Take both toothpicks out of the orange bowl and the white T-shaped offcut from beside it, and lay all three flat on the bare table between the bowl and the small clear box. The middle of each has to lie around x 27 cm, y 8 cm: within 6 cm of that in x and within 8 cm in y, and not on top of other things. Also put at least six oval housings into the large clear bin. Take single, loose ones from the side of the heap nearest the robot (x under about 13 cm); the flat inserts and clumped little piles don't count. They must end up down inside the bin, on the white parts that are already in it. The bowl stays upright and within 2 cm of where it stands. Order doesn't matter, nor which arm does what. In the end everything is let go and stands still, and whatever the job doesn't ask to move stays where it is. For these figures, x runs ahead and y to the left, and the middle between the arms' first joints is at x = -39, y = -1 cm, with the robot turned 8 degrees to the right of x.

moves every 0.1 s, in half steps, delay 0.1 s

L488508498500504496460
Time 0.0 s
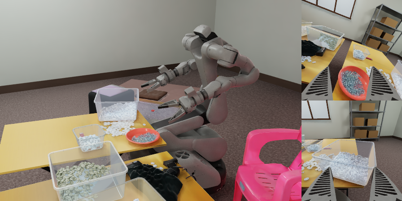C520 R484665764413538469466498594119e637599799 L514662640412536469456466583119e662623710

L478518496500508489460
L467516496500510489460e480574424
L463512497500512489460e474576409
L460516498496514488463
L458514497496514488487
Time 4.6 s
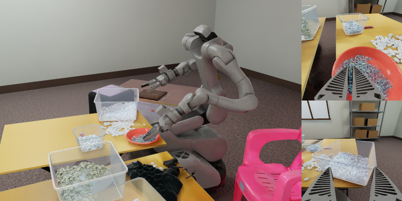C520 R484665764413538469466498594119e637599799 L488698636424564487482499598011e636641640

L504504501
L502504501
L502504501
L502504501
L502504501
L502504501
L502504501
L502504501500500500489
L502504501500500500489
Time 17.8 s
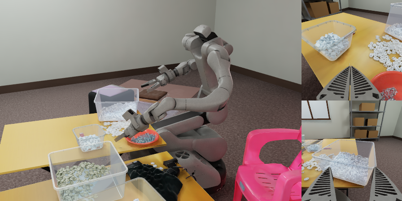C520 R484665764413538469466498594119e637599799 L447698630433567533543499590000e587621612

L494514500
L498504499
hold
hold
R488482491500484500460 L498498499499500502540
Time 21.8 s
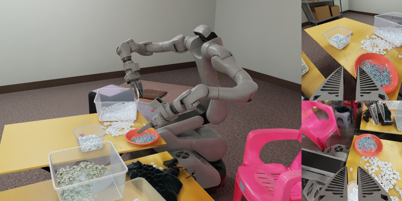C520 R481660703529585456417499444029e489610811 L483674614432566533543499590039e622608612

R523530474518498515500e472464455
R510544480523500519500
R510536480518500515500
R508540486518498515500
R503560493523498519500e479470432
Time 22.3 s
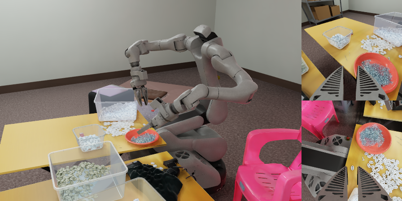C520 R487671699518594472418499443029e483605798 L484674614432566533543499590039e622608612

R504546491518500515500e481464442
R493538491520500516500
R493550495523500517500
R496546492518498515500
R498538493511498511500
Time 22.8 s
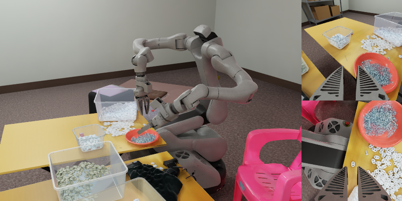C520 R487686699505600492418499443029e480600782 L484674614432566533543499590039e622608612

R497534497506500507500e500490472
R498530499505502504500e499488480
R493518495
R497516497503500503500
R500518500
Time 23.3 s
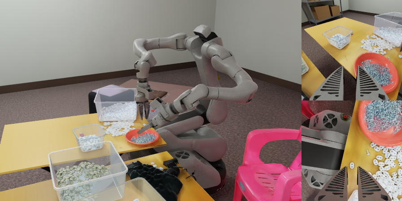C520 R487693698500600497418498443029e480600775 L484674614432566533543499590039e622608612

R499516502
R499514502503500503500e499492491
R499514502e499488487
R496508499
R496508499
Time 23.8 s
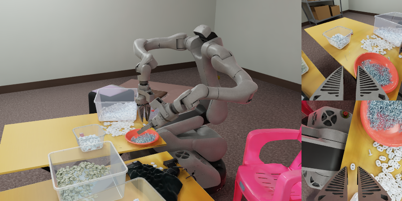C520 R487697699499600499418498443029e480600773 L484674614432566533543499590039e622608612

R499506497
R500504500
R502504501
R502504501
R502504501
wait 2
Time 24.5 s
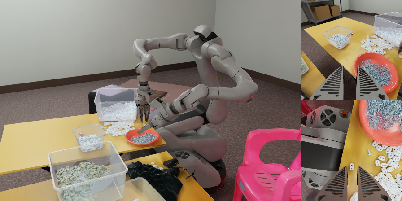C520 R486698699498600499418498443029e480600773 L484674614432566533543499590039e622608612

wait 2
R502504501
R502508501
R501512503502500501500
R500508500e499490491
R498508499e498486493
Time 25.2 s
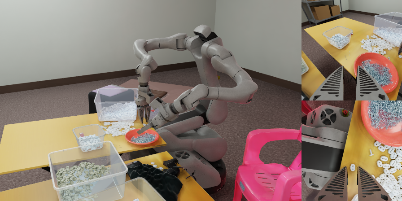C520 R487700699499600500418499443029e480600772 L484674614432566533543499590039e622608612

R495504496
R494506498
R498504499
R500506500
R500510500e498488495
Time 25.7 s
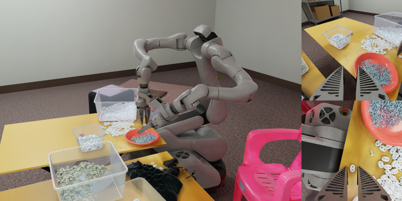C520 R487702699498600500418498443029e480599772 L484674614432566533543499590039e622608612

R500510500e498482493
R500500500
R500500500500500500500
R499498502
R501496503
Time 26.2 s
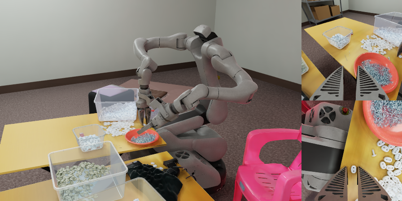C520 R488703699498600500418498443029e480598771 L484674614432566533543499590039e622608612

R501494503
R501496503
R499496502
R499498502500500500495
R501498503500500500495
R499498502500500500490
R499498502500500500490e499488497
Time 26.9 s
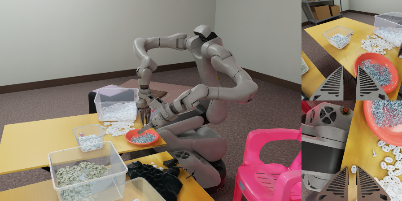C520 R488703700499600500418499443022e480598772 L484674614432566533543499590039e622608612

R497498501500500500491e499490497
R493496495499500502493
R499500497500500500494
R503500499500500500495
R502500501500500500495
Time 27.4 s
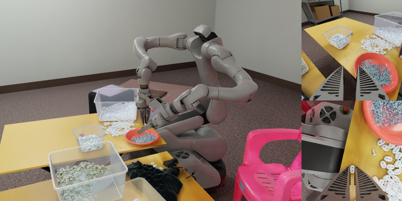C520 R487703700498600500418499443013e480596772 L484674614432566533543499590039e622608612

R502476501500500500505
R502452501
R496410499
R496380500
R491380501499510502500e496406499
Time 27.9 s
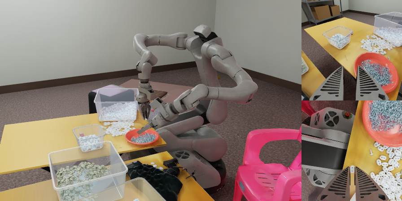C520 R489690700499600500418500443013e479589771 L484674614432566533543499590039e622608612

R488392504499520502500e501418496
R469394508500526504500
R463394520500530504500
R433408547499534504500
R403424570498536506500
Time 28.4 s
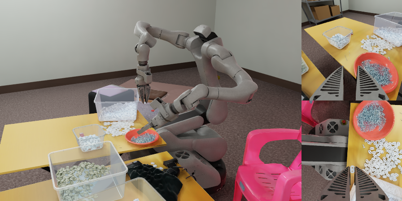C520 R486664703500600501408500460013e479569774 L484674614432566533543499590039e622608612

R397464587499540502500
R397498592500540500500e506488579
R413544578500538500500
R432570556497536501500
R466604540501524498500
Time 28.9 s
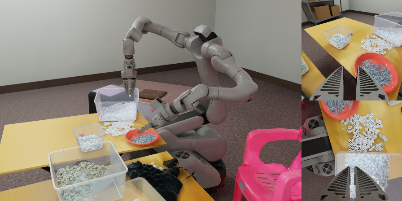C520 R462663722498600500400498492013e480565790 L484674614432566533543499590039e622608612

R485618524501512498500
R501606509e497546503
R505590504e498528499
R499560497
R503544499
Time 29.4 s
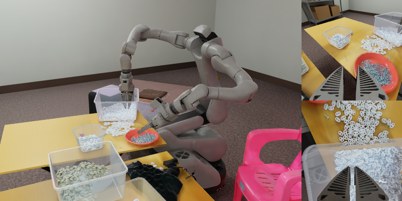C520 R458687727498600501400498500013e479578793 L484674614432566533543499590039e622608612

R506526500
R504510501e500490496
R502504501e501486498
R493496495
R496498499
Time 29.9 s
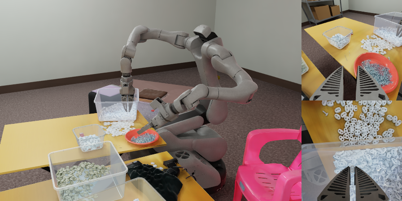C520 R459691727499600501400499500013e479579792 L484674614432566533543499590039e622608612

hold
hold
R498498499500500500517
R500498500500500500517
R502476501500500500511
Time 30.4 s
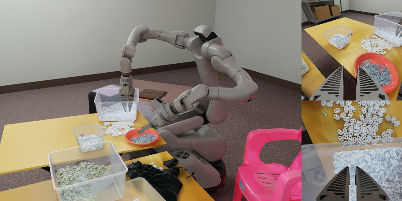C520 R458691727499600501400499500022e479577792 L484674614432566533543499590039e622608612

R502456501e505444498
R502416501e510416497
R492376486
R505368470499494504500
R517374455501488503500
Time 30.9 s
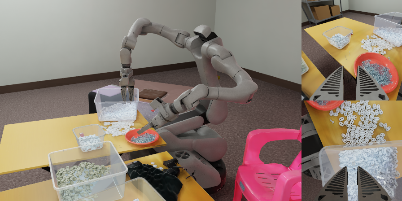C520 R460673726500600500400500500028e481564791 L484674614432566533543499590039e622608612

R534406421501482503500
R543436397501480503500e519442409
R560474386502478501500e521462394
R559492377499478502500
R561524382500478500500
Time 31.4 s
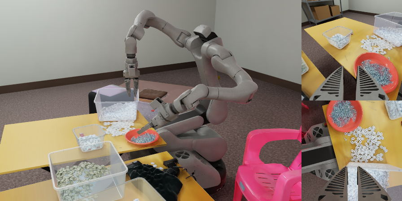C520 R469656703498600500401498485028e485552773 L484674614432566533543499590039e622608612

R562554391501478498500
R550592418501478498500
R538620446501478498500e505562440
R520628475502486501500e497568463
R512620490
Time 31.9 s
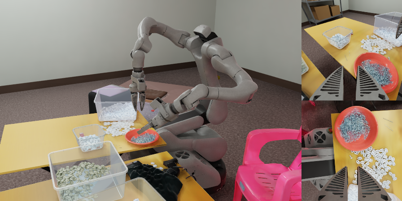C520 R479675682497600500405497467028e487562753 L484674614432566533543499590039e622608612

R510606502
R510590502
R506562500
R504544501
R502522501
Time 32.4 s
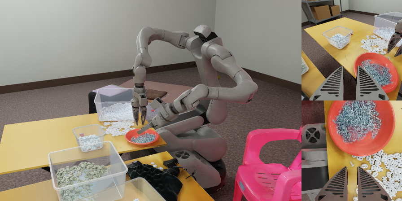C520 R481696681498600500406498466028e486575750 L484674614432566533543499590039e622608612

R502510501
R500504500
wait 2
R497516501500490500500
R497526503500482500500
R506526502501486498500
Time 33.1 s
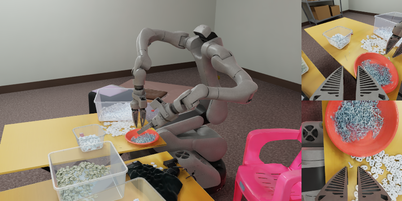C520 R479699682497600500408497462028e486577749 L484674614432566533543499590039e622608612

R508522501501494498500
R506512502
R502506501
R500502500
hold
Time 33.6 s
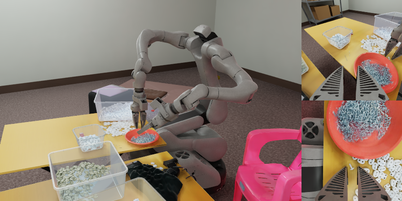C520 R480703682497600500409498458028e486579749 L484674614432566533543499590039e622608612

R503502503
R503502503
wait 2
R502502501501500498495
R500504500500500500495
R498502499498500499495
R500500500500500500495
R500498500500500500495
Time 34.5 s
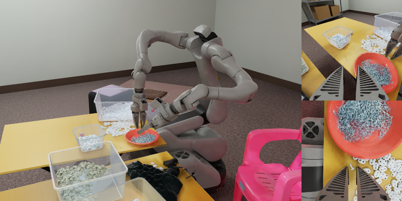C520 R480703682498600500409498458021e486579749 L484674614432566533543499590039e622608612

R500498500500500500495
R500498500500500500495
R500498500500500500495
R500498500500500500495
R500498500500500500495
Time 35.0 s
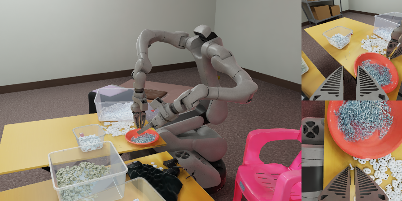C520 R481703682498600500409498458012e486579749 L484674614432566533543499590039e622608612

R498498499500500500495
R498498499500500500495
R498500499500500500508
hold
R498474499
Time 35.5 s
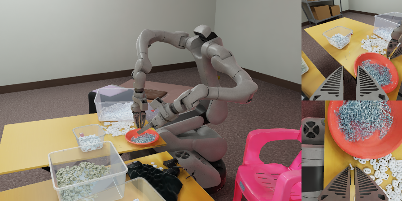C520 R481703682498600500409499458011e486579750 L484674614432566533543499590039e622608612

R498448499
R488424487493514497500
R479412475487530495500
R455432462480542497500
R442456450475550497500
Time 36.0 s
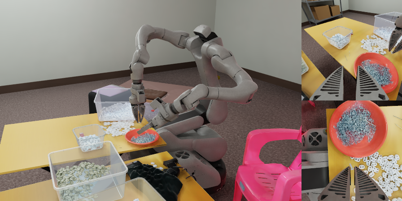C520 R478688678500600493405498470011e485573753 L484674614432566533543499590039e622608612

R443484453478550496500
R450500458480546497500
R455506460481542499500
R457506460481540499500
R457506454480540501500
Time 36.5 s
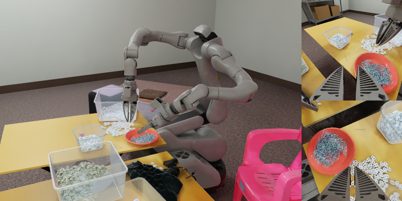C520 R465684664494597474401497511011e482580759 L484674614432566533543499590039e622608612

R457506456482540504500
R456508453481540506500
R455510449478542507500e500560511
R459528450480540507500e508572501
R462556458483538504500
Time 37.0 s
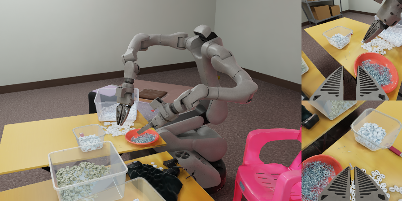C520 R451684651476589462412496547011e481590761 L484674614432566533543499590039e622608612

R480574467491522501500
R494582476498506499500
R502568490
R506550496
R504528500e509526499
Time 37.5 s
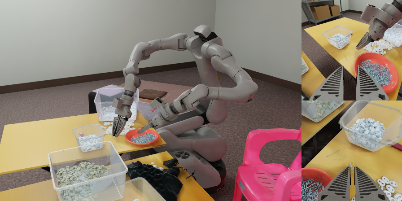C520 R446699644469587461419497558011e485603757 L484674614432566533543499590039e622608612

R506512500e504518500
R507508505
R502506505
R503504503
R504504501
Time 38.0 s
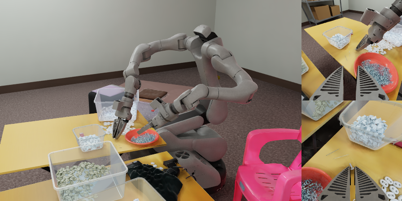C520 R446701644469587461419497558011e486605757 L484674614432566533543499590039e622608612

hold
hold
hold
hold
R500498500500500500520
R500496500500500500520
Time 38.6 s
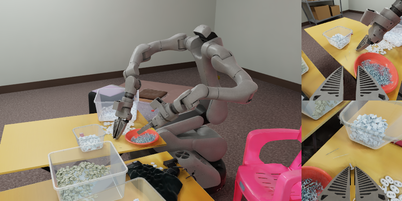C520 R447702644470587461419497558015e486605757 L484674614432566533543499590039e622608612

R501476503500500500511
R503456503
R514434525510500491500
R527422547522500482500
R539438572529500481500
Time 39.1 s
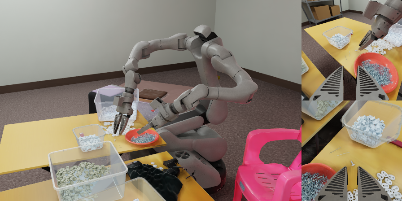C520 R450693649474591466419499558029e485601757 L484674614432566533543499590039e622608612

R553464591534500479500e501464479
R559484599534500479500e504472482
R560492595532498478500
R553506591526498482500
R548516582523500485500
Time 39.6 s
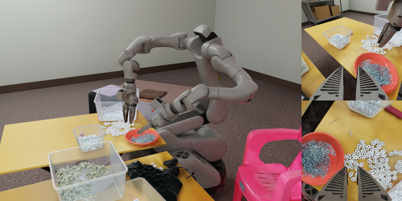C520 R465688672494600493418499558029e485592752 L484675614432566533543499590039e622608612

R534534562514500492500e490482520
R518546537e487484529
R506534513
R500528504
R501518503
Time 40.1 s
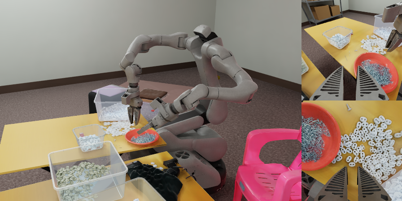C520 R472696684498600502418498557029e483590756 L484675614432566533543499590039e622608612

R502510501e501490498
R500504500e499488497
R496496494
R500498496
R500498496
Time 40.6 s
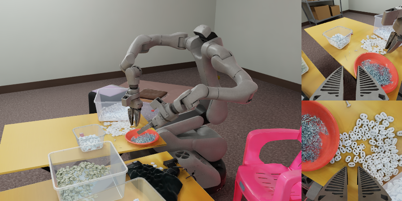C520 R472699685499600502418498557029e483590756 L484675614432566533543499590039e622608612

hold
hold
hold
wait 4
R500512500
R501522498
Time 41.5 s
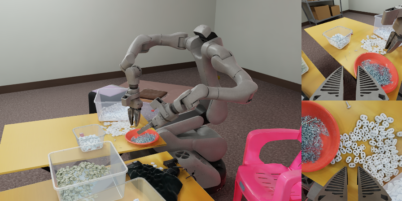C520 R472698684499600501418498557029e483590756 L484675614432566533543499590039e622608612

R500526500
R501524503
R501514503e501494496
R501508503e500490496
R497496497
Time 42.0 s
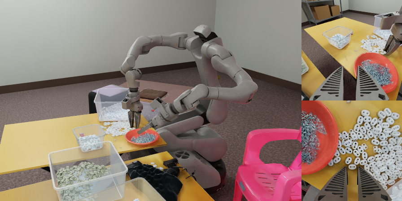C520 R472703684499600502418498558029e484592755 L484675614432566533543499590039e622608612

hold
hold
hold
R500502500500500500495
R500504500500500500495
R500502500500500500490
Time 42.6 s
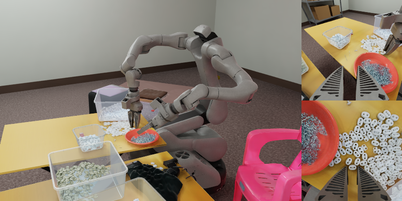C520 R472702683499600501418498557026e484591755 L484675614432566533543499590039e622608612

R499502502500500500490
R499502502500500500490
R499502502500500500491
R499502502500500500495
R500502500500500500495
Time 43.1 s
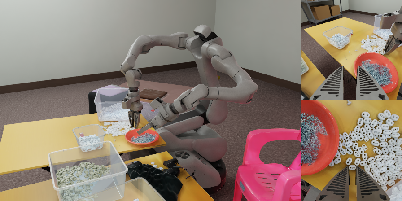C520 R472703684499600501418498557019e484590755 L484675614432566533543499590039e622608612

R500478500500500500495
R500454500500500500505
R497412501500480500500
R496384500500460500500
R496390499500462500500
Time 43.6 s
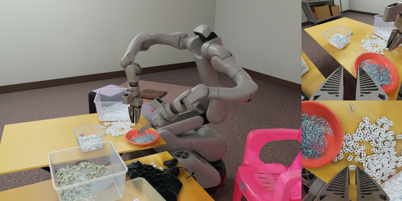C520 R473691684499600501413499549019e483585755 L484675614432566533543499590039e622608612

R497410503502470501500
R499432504500476500500e505452491
R500444504500480500500e508430496
R497444507501482503500
R495444509499482502500
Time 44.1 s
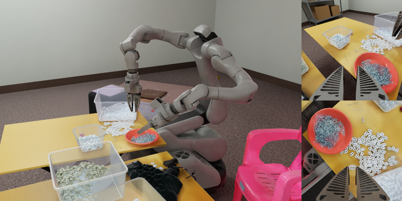C520 R472673685500600501404500528019e485572753 L484675614432566533543499590039e622608612

R493446519499480502500
R492446527501480503500e506438524
R488450536502480501500e503446533
R486452537499480502500
R487462546498478499500
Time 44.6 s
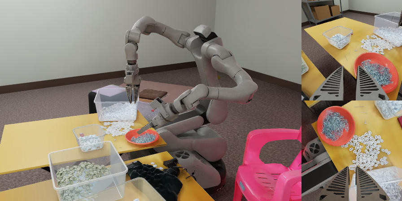C520 R470662692499600502400498510019e486559759 L484675614432566533543499590039e622608612

R485468550498476499500
R481478574498480499500e501448584
R472484598498484499500e506444603
R464490608497490503500
R464504617
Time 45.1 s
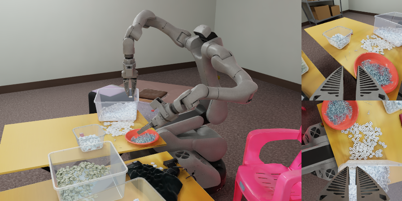C520 R464658712499600502400499492019e484551778 L484675614432566533543499590039e622608612

R469544606
R476576587
R487600553
R496612522
R502602507
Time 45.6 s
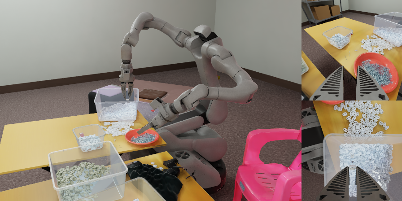C520 R458674733498600500400498491019e484557798 L484675614432566533543499590039e622608612

R503588503
R501562503
R501544503
R498520499
R498508499
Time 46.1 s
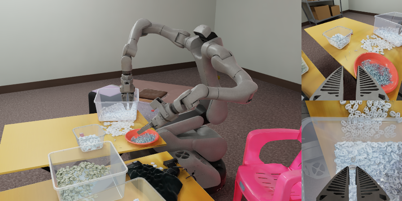C520 R458691734499600500400499491019e481567798 L484675614432566533543499590039e622608612

hold
hold
hold
hold
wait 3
R500498500500500500514
